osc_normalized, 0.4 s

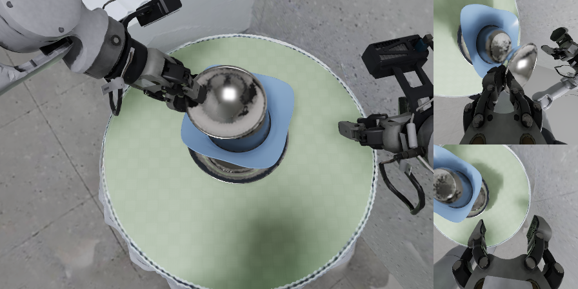R 503 -183 232, 51 24 -82, 43 -90 1, 93. L 481 88 254, 13 -67 -73, -9 -74 67, 2. Camera 242 11 715, 34 7 -94, 20 -98 0

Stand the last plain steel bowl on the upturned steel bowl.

[0.007, -0.116, -0.005, 0.012, -0.025, -0.003, -0.55, 0.118, -0.076, -0.069, -0.002, -0.002, 0.028, 1.00]
